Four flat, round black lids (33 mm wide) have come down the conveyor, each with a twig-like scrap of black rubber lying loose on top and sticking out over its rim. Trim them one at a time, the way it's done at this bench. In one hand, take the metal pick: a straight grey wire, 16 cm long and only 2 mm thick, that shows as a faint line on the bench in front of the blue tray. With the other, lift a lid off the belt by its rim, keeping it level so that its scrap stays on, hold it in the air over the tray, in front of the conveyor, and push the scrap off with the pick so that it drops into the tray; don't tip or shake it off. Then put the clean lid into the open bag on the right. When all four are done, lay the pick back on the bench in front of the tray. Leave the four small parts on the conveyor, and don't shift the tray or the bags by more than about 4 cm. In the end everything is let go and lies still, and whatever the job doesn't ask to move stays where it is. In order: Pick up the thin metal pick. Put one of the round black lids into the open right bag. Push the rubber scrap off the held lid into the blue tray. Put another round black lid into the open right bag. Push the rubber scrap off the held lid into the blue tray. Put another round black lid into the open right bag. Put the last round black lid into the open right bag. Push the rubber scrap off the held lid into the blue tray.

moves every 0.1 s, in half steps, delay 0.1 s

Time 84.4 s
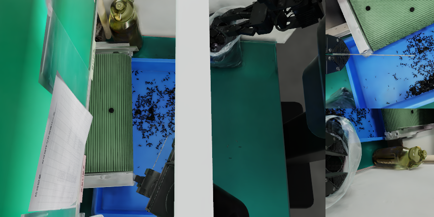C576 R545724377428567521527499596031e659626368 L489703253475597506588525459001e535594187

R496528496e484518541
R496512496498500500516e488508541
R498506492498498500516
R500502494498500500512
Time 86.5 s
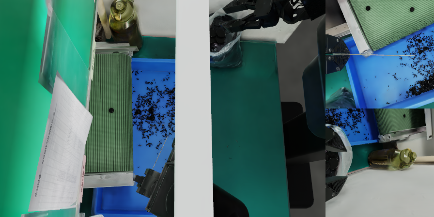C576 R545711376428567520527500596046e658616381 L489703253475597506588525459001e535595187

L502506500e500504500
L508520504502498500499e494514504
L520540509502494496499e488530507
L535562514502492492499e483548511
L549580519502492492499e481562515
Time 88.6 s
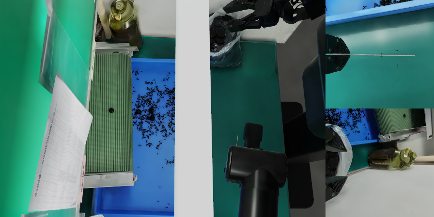C576 R545711376428567520527500596046e658616381 L558759261500600498598499483001e547653201

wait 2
L500514502e504506504
L500544504500498500499e503514514
L506576504e503522526
L508592496e504526530
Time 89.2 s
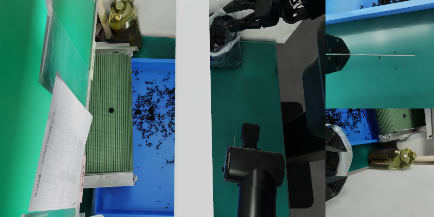C576 R545711376428567520527500596046e658616381 L557765262500600499599500484001e547654203

L508584492e504524528
L507556490e503516520
L504524496e501508510
L504506500
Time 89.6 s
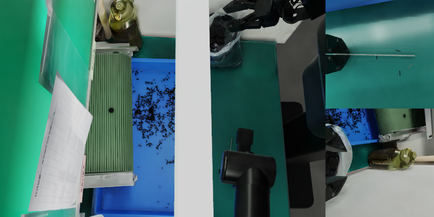C576 R545711376428567520527500596046e658616381 L557778261500600498599500484001e548658207

L504502500
hold
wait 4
L500500500500500502525
L500500500500500502525
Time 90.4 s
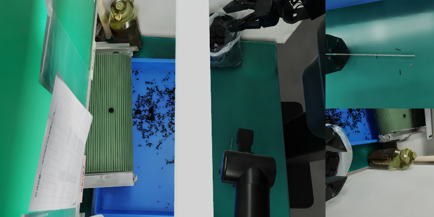C576 R545711376428567520527500596046e658616381 L558779261500600498599500484003e548658208

L502500500500500500520
L498498502500500500508
hold
hold
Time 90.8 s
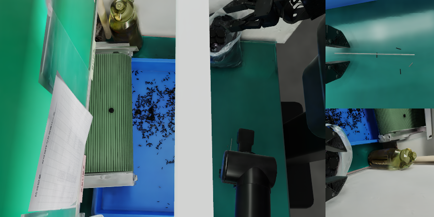C576 R545711376428567520527500596046e658616381 L558779261500600498599499483025e548658208

hold
hold
L500460500500500500520
L500420500500500500520
L496396504502500500530
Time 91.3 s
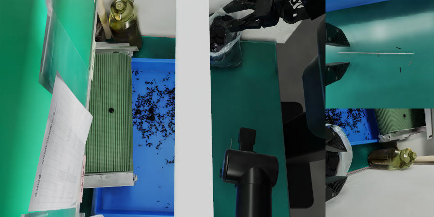C576 R545711376428567520527500596046e658616381 L558774261500600497599499483035e548657206

L494386502502500500520
L494430502502500502512
L494480504
hold
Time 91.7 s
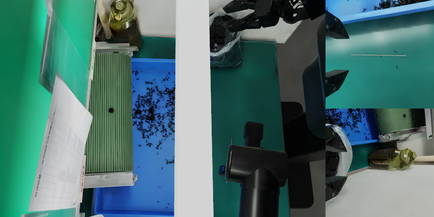C576 R545711376428567520527500596046e658616381 L557757262500600498599500483059e547653201

hold
hold
hold
hold
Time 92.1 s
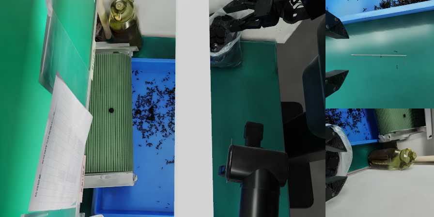C576 R545711376428567520527500596046e658616381 L557757262500600498599500483059e547653201

hold
hold
hold
hold
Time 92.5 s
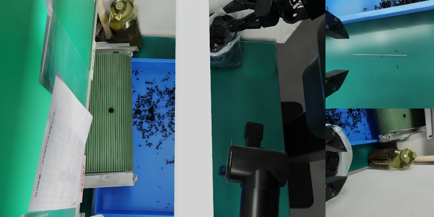C576 R545711376429567520527500596046e658616381 L558757261500600498599500483059e547653201

hold
hold
hold
hold
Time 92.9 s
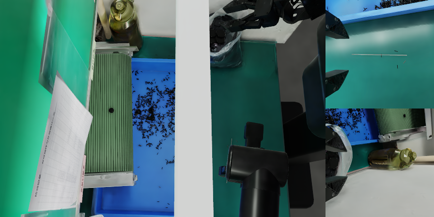C576 R545711376429567520527500596046e658616381 L558757261500600498599500483059e547653201

done
